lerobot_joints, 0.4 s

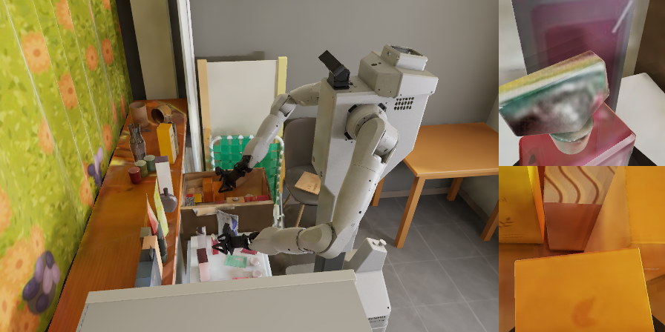R joints -38 -57 79 99 -86 -10 -50, 569 -288 136, 68 -14 -72, -5 -99 14, 54. L joints 36 34 -86 -74 59 -20 -26, 620 63 72, 89 -35 -31, -36 -93 1, 44. Torso joints -127. Base. Head 0 41. Camera 634 1320 1373, -12 -82 -56, -99 14 0
{"right_j1.pos": -37.8, "right_j2.pos": -56.5, "right_j3.pos": 78.6, "right_j4.pos": 98.8, "right_j5.pos": -85.8, "right_j6.pos": -10.0, "right_j7.pos": -49.5, "right_grip.pos": 60, "left_j1.pos": 36.0, "left_j2.pos": 33.8, "left_j3.pos": -86.4, "left_j4.pos": -74.1, "left_j5.pos": 59.2, "left_j6.pos": -19.9, "left_j7.pos": -26.3, "left_grip.pos": 49, "t1.pos": -127.1, "forward.pos": 0.0, "left.pos": 0.0, "turn_left.pos": 0.0, "pan.pos": 0.0, "tilt.pos": 41.4}

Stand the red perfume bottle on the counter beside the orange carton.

{"right_j1.pos": -37.0, "right_j2.pos": -59.2, "right_j3.pos": 76.6, "right_j4.pos": 103.3, "right_j5.pos": -89.9, "right_j6.pos": -10.8, "right_j7.pos": -48.3, "right_grip.pos": 15, "left_j1.pos": 36.3, "left_j2.pos": 35.5, "left_j3.pos": -86.6, "left_j4.pos": -78.9, "left_j5.pos": 59.5, "left_j6.pos": -16.5, "left_j7.pos": -28.2, "left_grip.pos": 0, "t1.pos": -127.1, "forward.pos": 0.0, "left.pos": 0.0, "turn_left.pos": 0.0, "pan.pos": 0.0, "tilt.pos": 41.3}
